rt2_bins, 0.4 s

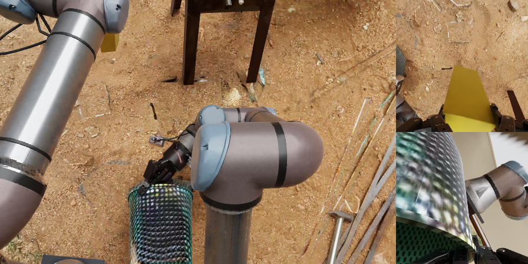R 276 102 208, -78 62 -10, 24 44 87, 11. L 660 231 504, 9 -25 -96, 96 29 2, 60. Camera 152 16 1307, 28 -5 -96, 9 -99 8

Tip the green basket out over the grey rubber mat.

0 143 133 119 117 148 131 255 128 128 128 128 128 128 197
